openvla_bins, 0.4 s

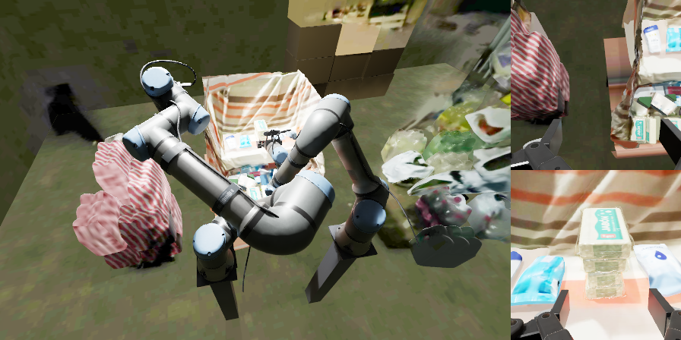R 62 -177 1368, -19 -37 91, 98 -15 15, 73. L -289 -165 897, -12 21 97, 98 -13 14, 88. Camera 1004, 0 -67 -74

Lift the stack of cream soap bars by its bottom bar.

127 127 136 129 128 128 210 128 128 128 128 128 128 255
